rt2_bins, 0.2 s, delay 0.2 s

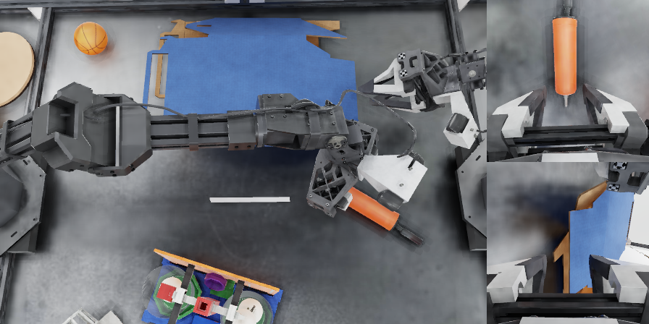R 172 -216 76, 2 83 -56, 1 56 83, 48. L 11 -173 40, -16 -27 -95, -84 54 -2, 51. Camera -173 -7 781, 30 2 -95, 0 -100 -2

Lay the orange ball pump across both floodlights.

0 128 128 128 128 128 128 105 128 128 127 128 128 127 128
